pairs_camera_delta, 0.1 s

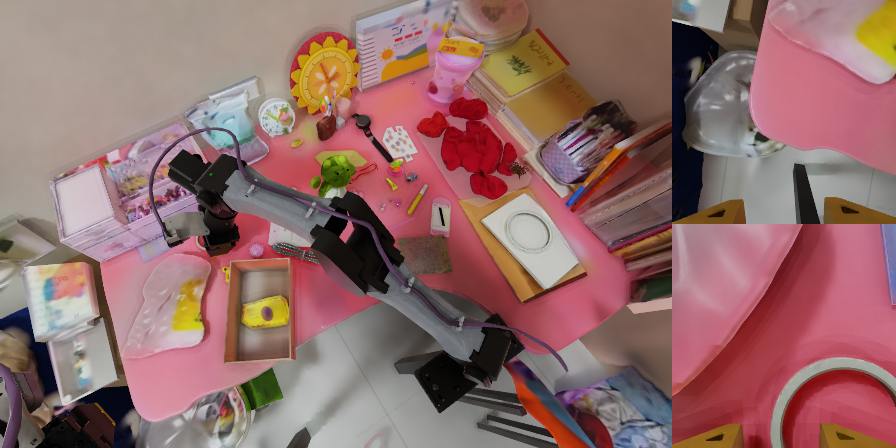R -266 43 729, -42 56 72, -43 -82 39, 22. L -302 245 398, -28 9 96, 75 -60 27, 24. Camera 702, 0 -40 -92

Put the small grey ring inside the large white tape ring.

R: position x=-2 y=+2 z=+4 rotation rx=+1.3 ry=+0.6 rz=+0.2 grip=-1 | L: position x=+0 y=+0 z=+0 rotation rx=+0.0 ry=+0.0 rz=+0.0 grip=-1
